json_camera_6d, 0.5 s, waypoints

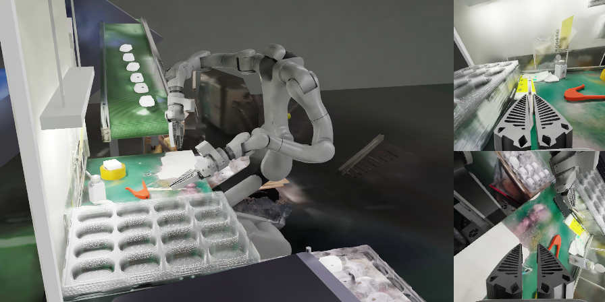R -233 -30 1940, 2 99 -13, -46 -11 -88, 41. L -205 137 1634, -83 50 -26, -40 -21 89, 13. Camera 1064, 0 -94 -34
{"right": {"position": [-0.233, -0.030, 1.940], "rotation": [0.886, -0.079, -0.456, -0.463, -0.109, -0.880], "gripper": 0.041}, "left": {"position": [-0.205, 0.137, 1.634], "rotation": [-0.391, -0.840, -0.376, -0.403, -0.211, 0.891], "gripper": 0.013}}

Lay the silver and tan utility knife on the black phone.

{"right": {"position": [-0.233, -0.030, 1.940], "rotation": [0.886, -0.079, -0.456, -0.462, -0.109, -0.880], "gripper": 0.042}, "left": {"position": [-0.153, 0.195, 1.601], "rotation": [-0.422, -0.677, -0.602, -0.621, -0.268, 0.737], "gripper": 0.008}}
